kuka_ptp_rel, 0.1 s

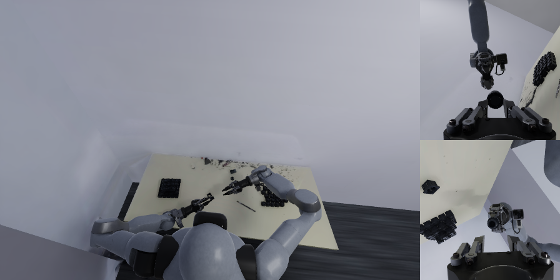R joints 25 46 -92 71 -94 -1 78, 407 -80 202, -40 87 -29, -83 -22 51, 39. L joints 38 -31 51 -102 31 -19 -44, 365 12 164, 50 -85 14, -34 -35 -87, 25. Camera -71 4 1266, 65 4 -76, 9 -99 3

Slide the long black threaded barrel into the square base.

R: PTP_REL {A1 1.09, A2 -3.22, A3 -0.87, A4 3.18, A5 -0.03, A6 1.80, A7 -3.40}
R: GRIP(40.3)
L: PTP_REL {A1 -1.41, A2 1.57, A3 -0.17, A4 -2.00, A5 -1.29, A6 1.86, A7 4.75}
L: GRIP(18.2)
